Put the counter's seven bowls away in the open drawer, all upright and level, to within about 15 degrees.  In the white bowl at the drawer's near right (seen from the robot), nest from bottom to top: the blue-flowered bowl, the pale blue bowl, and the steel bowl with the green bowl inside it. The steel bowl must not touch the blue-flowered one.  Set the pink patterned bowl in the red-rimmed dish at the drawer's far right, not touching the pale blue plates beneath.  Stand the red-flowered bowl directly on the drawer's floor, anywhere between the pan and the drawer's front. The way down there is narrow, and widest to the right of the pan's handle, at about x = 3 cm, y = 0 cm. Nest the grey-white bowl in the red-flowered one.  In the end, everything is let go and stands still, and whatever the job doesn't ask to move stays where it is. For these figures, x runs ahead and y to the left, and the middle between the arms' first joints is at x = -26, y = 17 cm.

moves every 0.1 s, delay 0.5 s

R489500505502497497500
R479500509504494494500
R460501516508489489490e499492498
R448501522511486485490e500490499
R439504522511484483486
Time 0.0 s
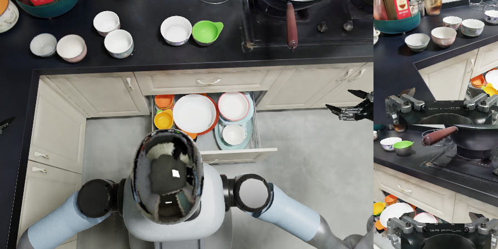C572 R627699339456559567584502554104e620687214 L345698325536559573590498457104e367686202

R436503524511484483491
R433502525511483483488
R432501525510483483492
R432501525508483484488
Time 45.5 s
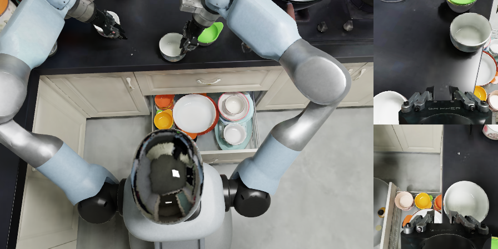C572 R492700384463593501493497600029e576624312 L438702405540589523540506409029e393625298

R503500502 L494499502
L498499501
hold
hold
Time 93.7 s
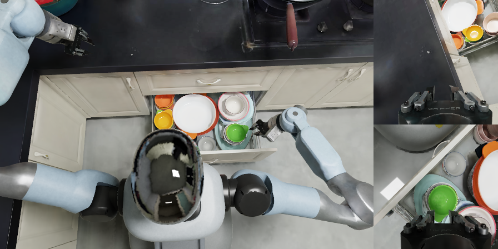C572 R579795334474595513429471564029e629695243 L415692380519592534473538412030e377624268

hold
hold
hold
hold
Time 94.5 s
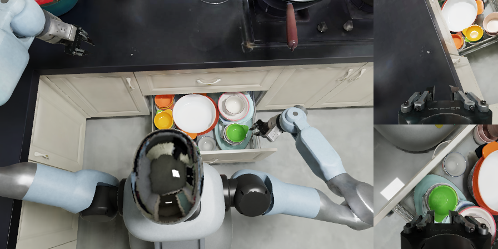C572 R578795334473595513429471564029e629695243 L415692380519592534473538412030e377624268

done
